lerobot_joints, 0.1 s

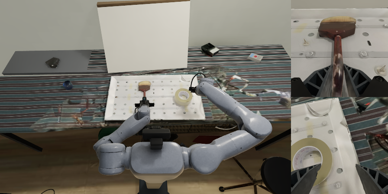R joints 19 -22 -22 -105 148 31 -63, 492 -315 151, 45 -12 -89, -26 -97 0, 53. L joints 68 -66 -40 -105 -65 28 65, 507 65 23, 82 3 -57, 3 -100 0, 17. Camera -164 27 1131, 54 2 -84, 0 -100 -3
{"right_j1.pos": 18.9, "right_j2.pos": -21.8, "right_j3.pos": -22.1, "right_j4.pos": -105.3, "right_j5.pos": 148.1, "right_j6.pos": 30.6, "right_j7.pos": -62.8, "right_grip.pos": 67, "left_j1.pos": 67.9, "left_j2.pos": -65.9, "left_j3.pos": -39.6, "left_j4.pos": -105.5, "left_j5.pos": -64.8, "left_j6.pos": 28.3, "left_j7.pos": 65.4, "left_grip.pos": 22}

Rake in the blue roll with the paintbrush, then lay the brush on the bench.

{"right_j1.pos": 18.9, "right_j2.pos": -21.8, "right_j3.pos": -22.1, "right_j4.pos": -105.3, "right_j5.pos": 148.1, "right_j6.pos": 30.6, "right_j7.pos": -62.8, "right_grip.pos": 67, "left_j1.pos": 67.2, "left_j2.pos": -65.3, "left_j3.pos": -40.2, "left_j4.pos": -107.0, "left_j5.pos": -66.1, "left_j6.pos": 30.5, "left_j7.pos": 66.7, "left_grip.pos": 0}
